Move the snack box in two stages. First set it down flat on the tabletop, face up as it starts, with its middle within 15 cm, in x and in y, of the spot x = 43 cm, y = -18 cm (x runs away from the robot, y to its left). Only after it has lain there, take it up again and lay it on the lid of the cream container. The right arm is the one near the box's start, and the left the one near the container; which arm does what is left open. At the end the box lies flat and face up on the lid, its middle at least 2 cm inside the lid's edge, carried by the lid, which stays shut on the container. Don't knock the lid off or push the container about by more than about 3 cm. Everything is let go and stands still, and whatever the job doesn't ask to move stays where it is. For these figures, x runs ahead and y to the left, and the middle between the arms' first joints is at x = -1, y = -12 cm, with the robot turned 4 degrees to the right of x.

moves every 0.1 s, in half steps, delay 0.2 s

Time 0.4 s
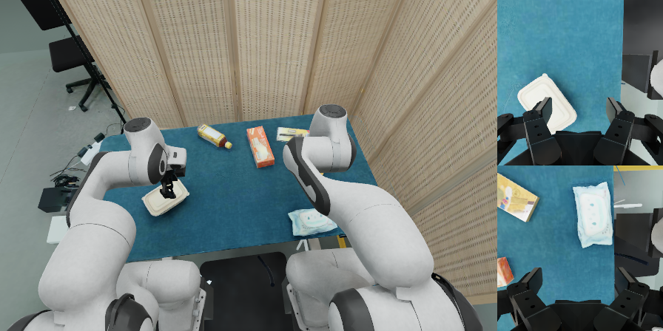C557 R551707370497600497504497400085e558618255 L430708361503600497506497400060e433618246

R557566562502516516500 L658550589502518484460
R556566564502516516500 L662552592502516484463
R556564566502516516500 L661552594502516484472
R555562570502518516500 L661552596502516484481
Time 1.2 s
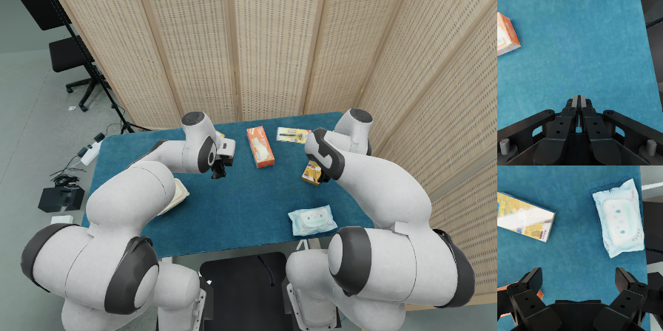C557 R567722386484599503486501401085e560612276 L474719383517599503487505401002e434611275

R559566570504516515500 L665556598502522482499
R559568570502516514500 L664558600502522482499
R559570570502516514500 L664560600502522482499
R559572570502516512500 L664562600504522482499
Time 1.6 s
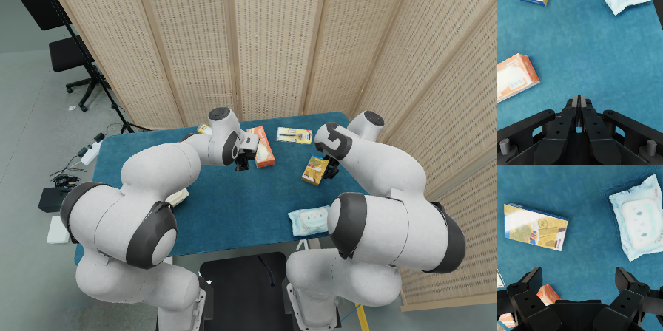C557 R575730395477597507477502403085e562611290 L497725395523597504478509403002e440613295

R557576570504516513500 L666564600504522482499
R558580568504516513500 L666566600505522480499
R556586564504516513500 L666570600505522480499
R555590560502516512500 L666574602506522483499
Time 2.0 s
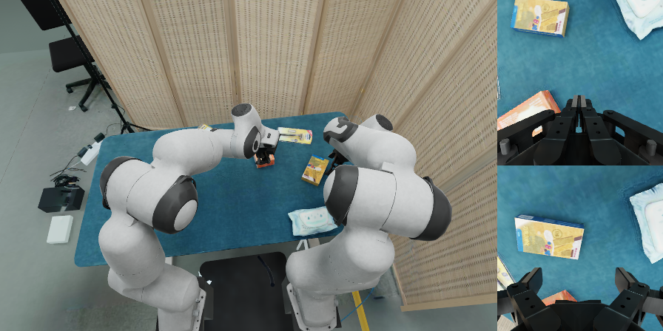C557 R582738403470595511467501405085e563613305 L519732407531595503469513406002e447620313

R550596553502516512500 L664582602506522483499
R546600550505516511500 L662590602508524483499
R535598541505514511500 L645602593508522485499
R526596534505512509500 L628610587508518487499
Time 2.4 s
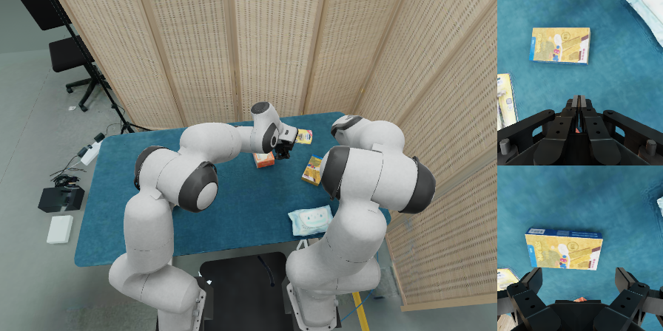C557 R589750410464592516459500409085e564618320 L542740418539592502461518410002e455633329

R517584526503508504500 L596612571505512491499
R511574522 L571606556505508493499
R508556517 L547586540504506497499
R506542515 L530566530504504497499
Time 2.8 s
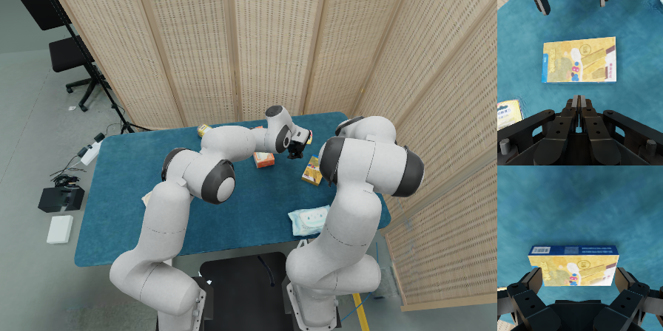C557 R592762413461590519453499412085e566624331 L558754427544590501456522413002e464650341

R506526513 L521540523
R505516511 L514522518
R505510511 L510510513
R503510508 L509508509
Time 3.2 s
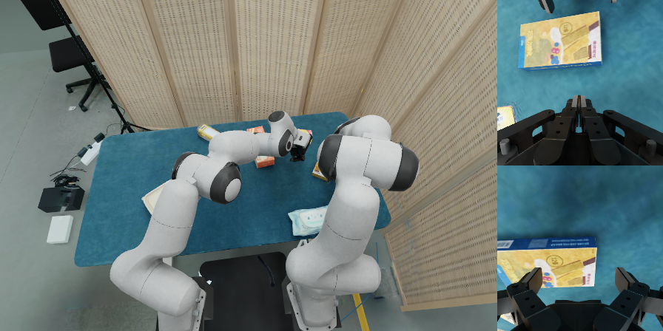C557 R593767414462590519453499412085e567627336 L561763430545589500455523414002e467660345

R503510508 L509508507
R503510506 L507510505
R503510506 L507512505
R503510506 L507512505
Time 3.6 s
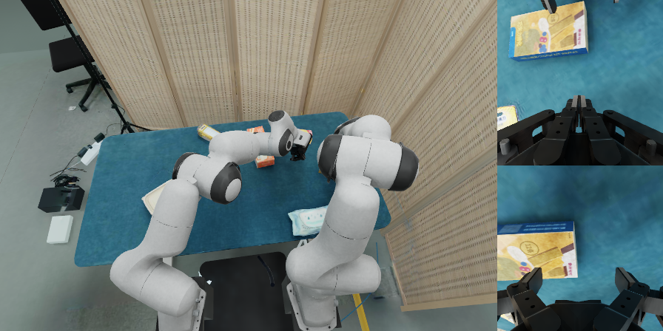C557 R593767414462590519453499412085e567627336 L562763431545589501455523414002e467661345

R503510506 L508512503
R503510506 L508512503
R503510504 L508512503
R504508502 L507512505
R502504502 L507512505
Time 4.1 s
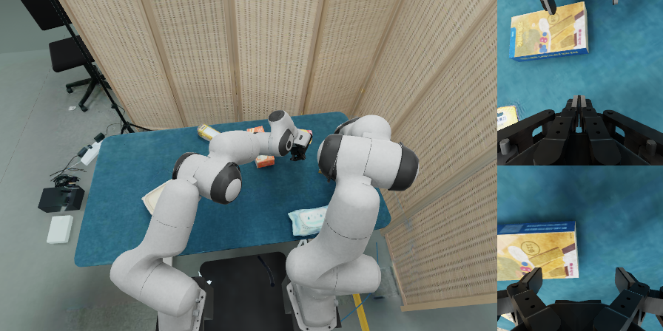C557 R593768415462590520453500412085e567628336 L562763431545589501455523414002e467661345

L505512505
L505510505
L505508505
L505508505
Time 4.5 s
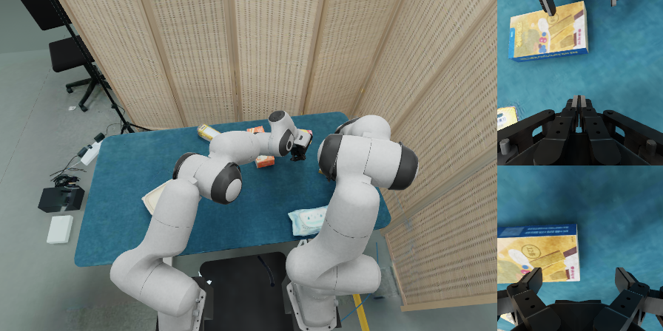C557 R593769415462590520453500412085e568628337 L562763431545589501455524414002e467661345

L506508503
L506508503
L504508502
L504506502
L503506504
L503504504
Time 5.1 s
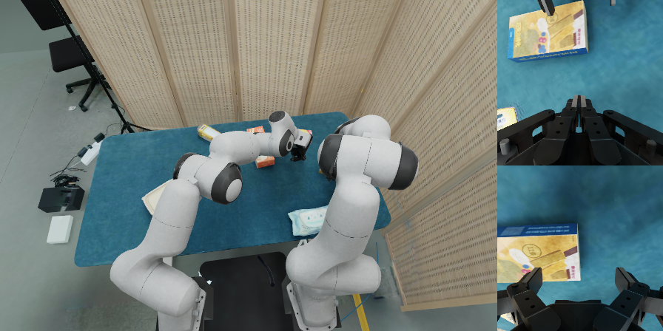C557 R593769415462590521453500412085e568628337 L562763431545589501455524414002e467661345

L503504504
L504504502
L504506502
R513496506500498502500 L517504508506500497499
R529496512 L531502512513500494499
R552494521 L552498519517498492499
R569496525499494504500 L570498523519498490499
R581500527497492506500 L579498528519498490499
R587504527497490506500 L582498533519496490499
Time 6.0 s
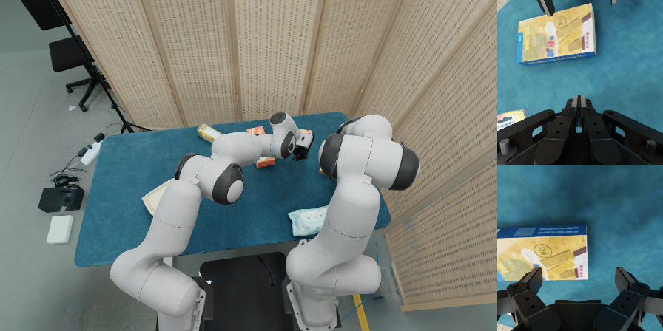C557 R597767418462590523452502412085e569629337 L566763433547588506456530415002e469663345

R587508529495490505500 L582500537519494490499
R585510531495490505500 L581502541519492490499
R564536522496490503500 L562528534519492490499
R542560516496490503500 L545554528519492490499
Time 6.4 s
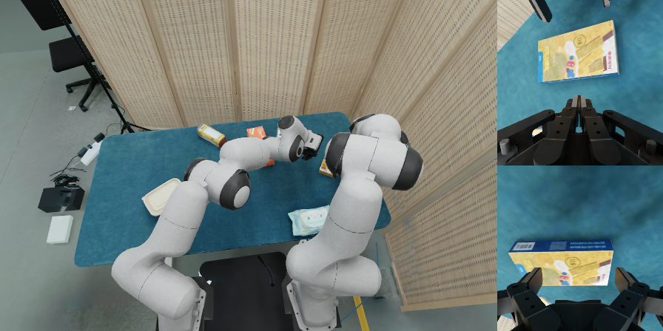C557 R608765422460589524453502412085e574633340 L578761435552584514457540419002e474669344

R520574505494492503500 L526568519515492494499
R504576501494492503500 L512570516508494497499
R498562504496494503500 L506554513504496499499
R499544506 L506534515
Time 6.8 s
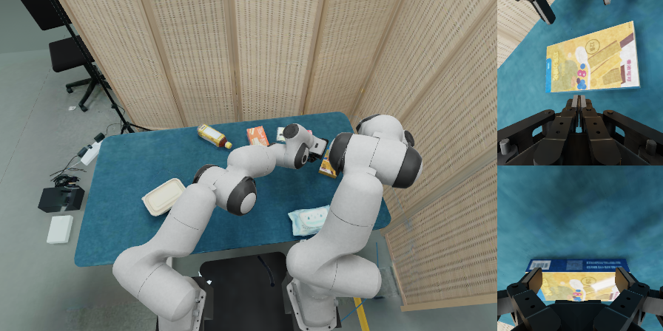C557 R615771425460589522455502411085e578638345 L585767437555581522461548422002e478677344

R503526506 L506516513
R507514505 L507504511
R507508505 L505500509
R506506503 L505500507
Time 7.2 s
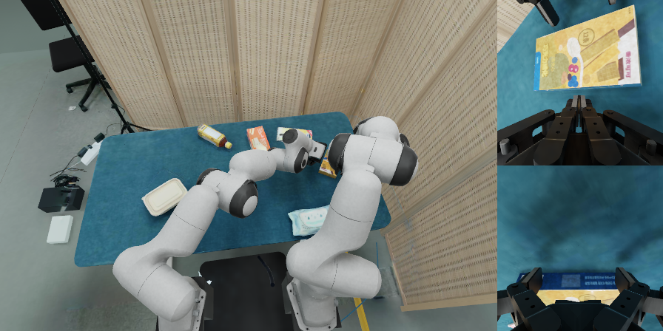C557 R614777425459589520456500410085e579643348 L585773438555580523462549421002e479683344

R504506502 L503502504
R500506500 L501504504
R500506500 L501504504
R500506500 L501504504
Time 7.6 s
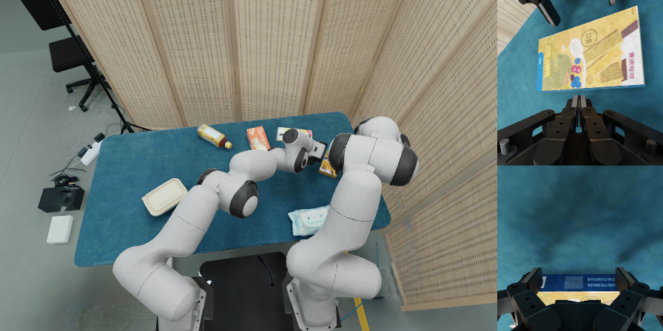C557 R615777425459589520456500410085e579643348 L585772438555580524462549422002e479683344

R500506500 L501504504
R500506500 L501504504
R500506500 L501504504
R500504500 L501504504
L502504502
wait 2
R496498499
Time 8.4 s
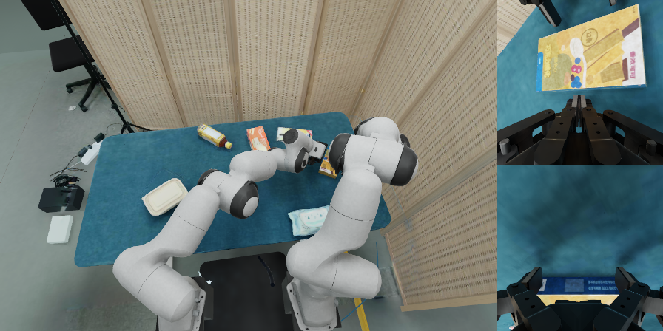C557 R615778425459589520457500410085e579644349 L586773439555580524462550422002e480684344

R496498498
hold
hold
hold
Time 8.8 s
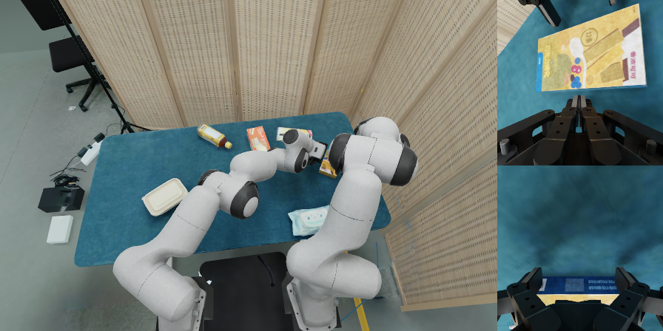C557 R615778425458589520457500410085e579644349 L586773439555580524462550422002e480684344

hold
R479500507 L513500492
R461502517500500502500 L528502486
R449502522499500506500 L540502475498502498499
R443502523499500506500 L547502468497504496499
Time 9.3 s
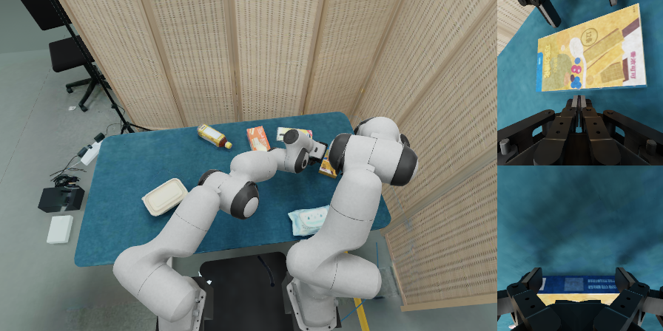C557 R614778426458588520457500410085e579644349 L586773439555580524462550422002e480685344

R451500520499500506500 L542504469497504496499
R443500521499500506500 L545502462495504495499
R443480519499498506500 L545482462495504495499
R443460519499498506500 L546462460495504495499
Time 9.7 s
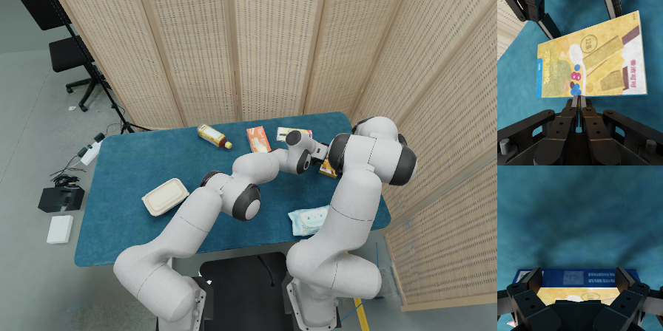C557 R612778427457588521457500410085e579644349 L588773438555580525462551423002e481686343

R443422519499498506500 L546424460495504495499
R444384515499498506500 L544388459493504495499
R442368511497498508500 L544372453493504495499
R437366502495498507500 L539374447490506497499
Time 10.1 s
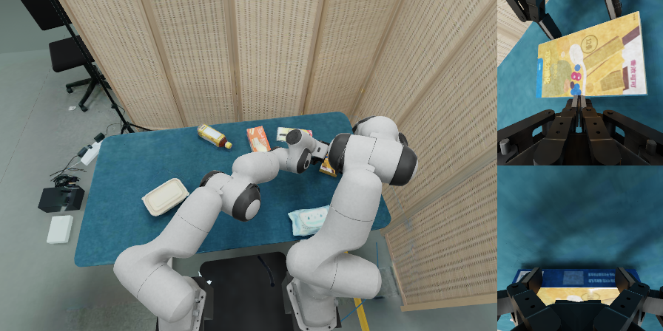C557 R612775429457588522457501410085e579643348 L589770439556579526462552423002e481684343

R432404493493498507500 L534412438488506498499
R429442489491498507500 L529450433488506500499
R427472488491498507500 L527482433486506500499
R427488488491496507500 L529498433486506500499
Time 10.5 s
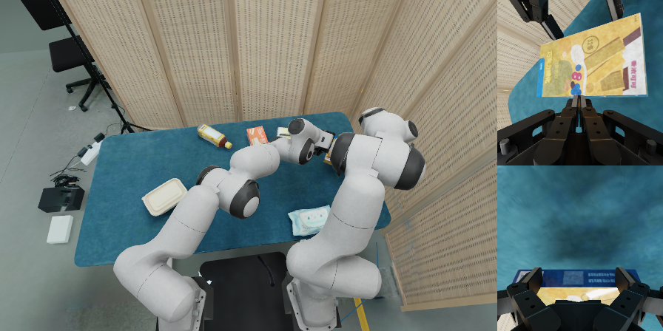C557 R614760431457587524457503410085e578636343 L591753441557577528464554424002e480677342

R428490493491496507500 L530500437486506500499
R430488495491496507500 L532496440488506498499
R432486497493496507500 L532492442488506498499
R432486497493496507500 L534490442488506498499
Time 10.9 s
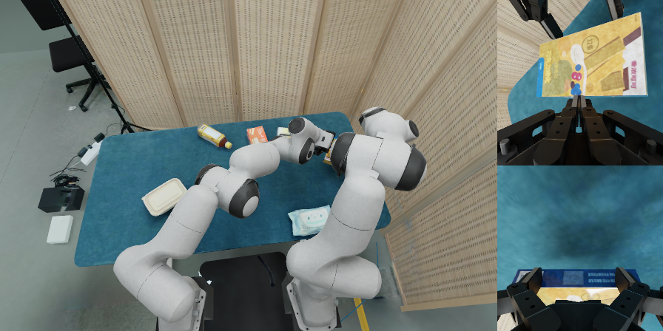C557 R613759430457587523457503410085e577635341 L590753440556578528464553424002e480674342

R432484497493496507500 L534490442488506498499
R414484491493496507500 L516490436488506498499
R397484485493496505500 L497490429488506498499
R362482472493496505500 L464488417488506498499
R336478460493498505500 L437482407490506497499
R307476447495498505500 L409478395491508495499
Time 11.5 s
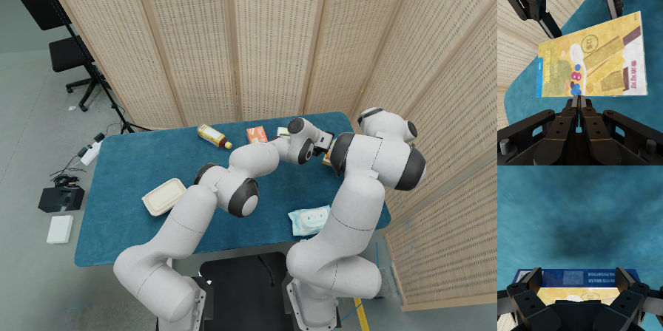C557 R611760429456587522457502410085e576634341 L588754440555579527463552423002e478672342

R287474434495498505500 L388474383493510495499
R276472424495496505500 L377472373492510497499
R275472416495496505500 L374470367494512497499
R275472412497496506500 L376468365496512498499
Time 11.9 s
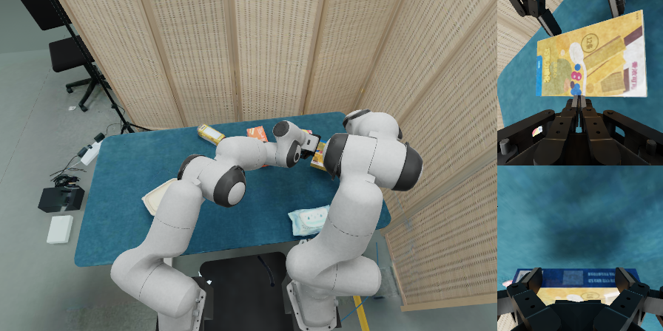C557 R595760425457588521457501410085e570629337 L571755436555579526465551421002e468660343

R280474411497496506500 L379470363496512498499
R284474411498496504500 L383472364496514498499
R288476412498496504500 L385472364496514499499
R289476414498496504500 L388474368498514500499
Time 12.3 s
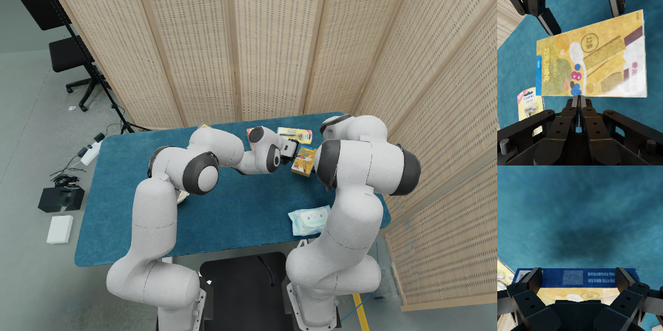C557 R574759418456587521457500410085e563622329 L550755429555579526466550420002e453648344

R291476416 L390476369498514498499
R295478417 L392480371498514498499
R297480419 L394484371498514498499
R299486419 L397490374498514498499
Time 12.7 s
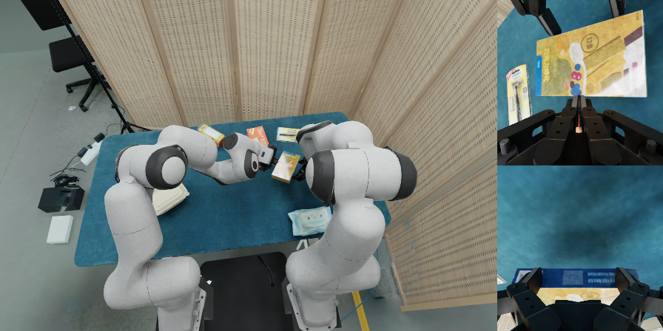C557 R547758408456587521458500409085e556618321 L524754419555579525466549420002e431639340

R300490422 L399494374498514498499
R306506424499496504500 L407512377498516498499
R312520429 L413526380498516498499
R346546444499494504500 L447552392499516496499
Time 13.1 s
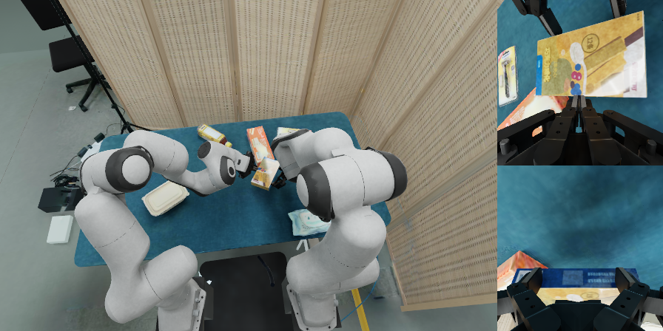C557 R527758400456587521458500409085e551616316 L503754411555579526467549419002e413635334

R380572460500494502500 L482570407499516494499
R420584481500494502500 L522574424499516492499
R444586497502494502500 L546572439499516492499
R455574508502494502500 L559558449499516492499
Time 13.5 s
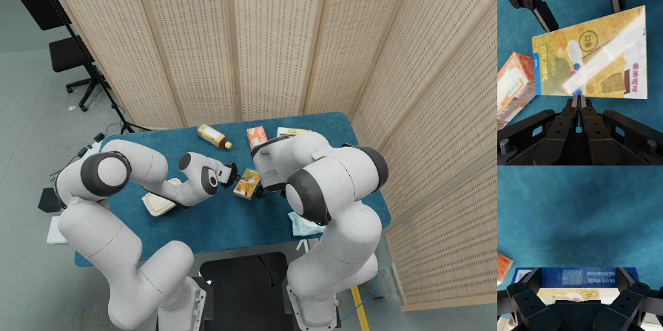C557 R506764390454586521457499410085e544618319 L483763401553581525466548419002e399637329

R460558513502494500500 L564546454499516492499
R462538515502494500500 L566528458499518492499
R459522517502494502500 L564518458499518492499
R458508515504496502500 L564508458497518492499
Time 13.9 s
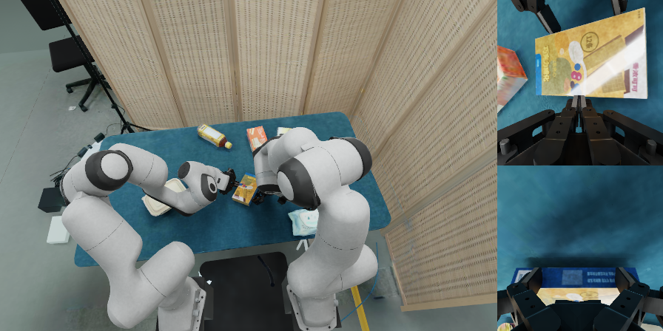C557 R504775389454587520457499410085e541623328 L481772399554580526466549419002e396644335

R456500514503496504500 L562504456497516494499
R456494512503496504500 L561502453497516494499
R454492512503494504500 L561502451497516494499
R454492512503494504500 L561502451497516494499
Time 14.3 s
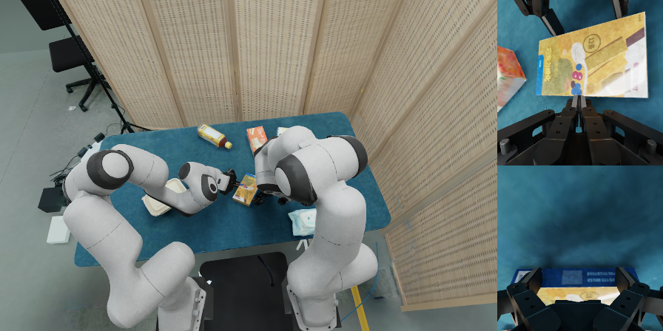C557 R505778389455587520457499410085e540625331 L482773400555580526466549420002e395647336

R454492510503494504500 L561502451497516494499
R454492510503494504500 L561502451497516494499
R454490510503494504500 L561502451497516494499
R469498504502496500500 L545502462499514496499
R484504498500496498500 L530502470500512498499
R499502492501498496500 L515500480502510500499
R514502486499498494500 L499496490502506502499
R527500481499498494500 L489498494502506502499
R538500475499498494500 L476500497502506502499
R535498476499498494500 L479502491502508502499
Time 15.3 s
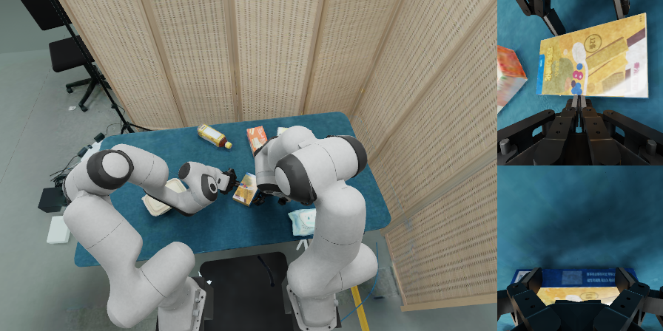C557 R505778389455587520457499410085e540625332 L482773401555580526466550420002e395647336

R531496478499498494500 L482502484500508500499
R522492483 L491502479498510500499
R518492484 L497502475498510500499
R516490486 L501504474498510500499
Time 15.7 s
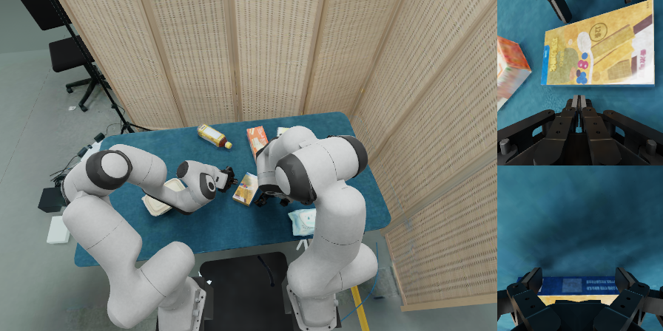C557 R508779388456588520457499410085e540625332 L479773403554579529467551420002e395647336

R516490486 L501502474498510500499
R516490486 L501502474498510500499
R516490486 L501502474498510500499
R516490486 L501502474498510500499
R516490486 L501502474498510500499
R511492489 L501502476498508500499
R505494493 L501500480500506500499
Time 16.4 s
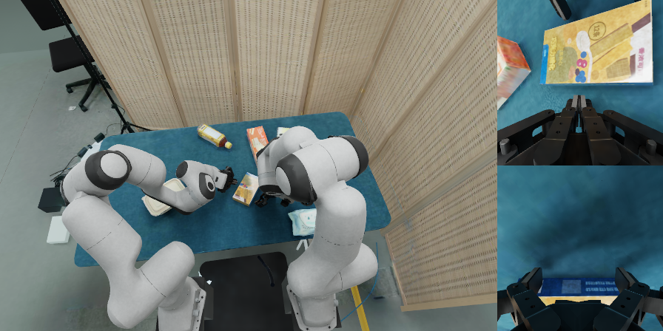C557 R509779387457588520457499410085e540625331 L479773403554579528466551421002e394647335

R501498496 L502498486
L503496490
L503494492
L503494492
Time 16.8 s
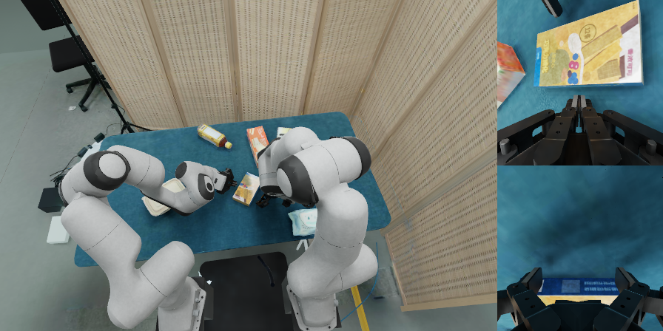C557 R510778386457588520458500409085e541624330 L478774401555580526464550421002e393647335

L503496494
L501498496
L501498496
L501498496
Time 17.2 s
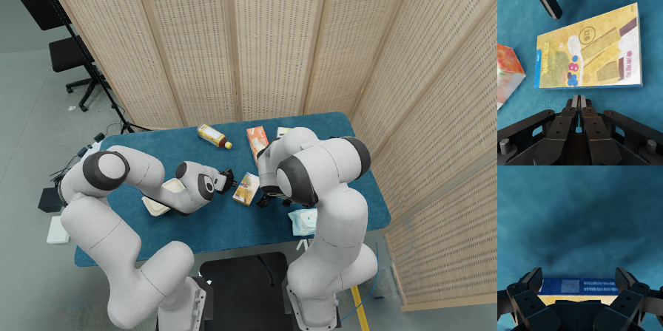C557 R510778386457588520458500409085e541624330 L479773401555579526464550421002e393647335

L501498496
L501498496
L501498496
L501498496
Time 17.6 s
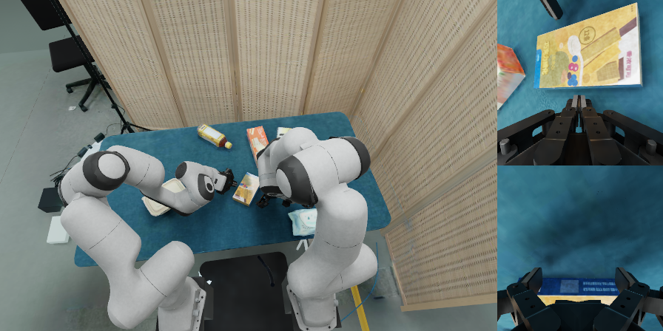C557 R509778386457588519458500409085e540624329 L479773401555579526464550421002e393647335

hold
hold
hold
hold
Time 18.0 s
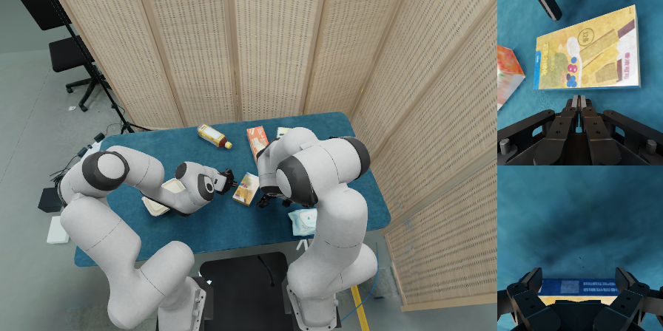C557 R510778386458588519458499409085e540624329 L479773400555579526464550422002e393647335

hold
R482504512500502500500 L514504502500504500499
R465508524500506500500 L530508504500506500499
R449508532501504504500 L543508494498508500499
R441510535503502506500 L555508483494510497499
R441514533503502508500 L559508479495510495499
R442514531505502511500 L560506475493510495499
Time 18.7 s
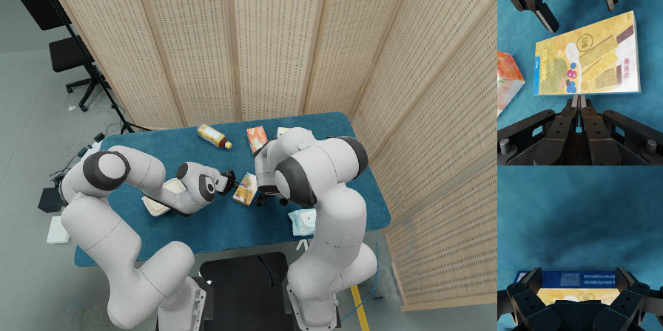C557 R506777388457588520457500410085e539624330 L481773399556579524462551423002e393647335

R440512530504500513500 L560508472491510495499
R439510532504498513500 L562508470491510495499
R438490530504498513500 L560492470491510495499
R438470530505498511500 L558478469491510495499
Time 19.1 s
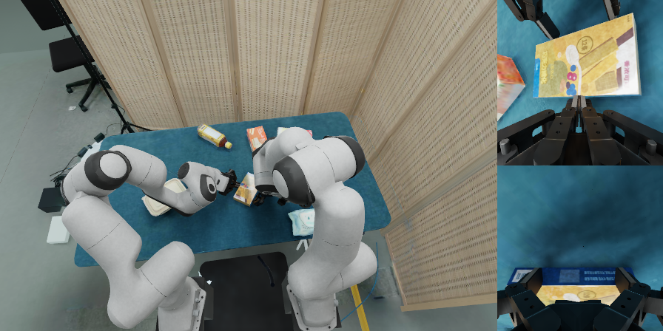C557 R505778389457588521456500410085e538625330 L482773399556579524462551423002e394647336

R424436526503498510500 L543450467491510495499
R408402522503496510500 L527426463491510495499
R371380512504496513500 L490412456491508495499
R343368498504496515500 L459408444488506496499
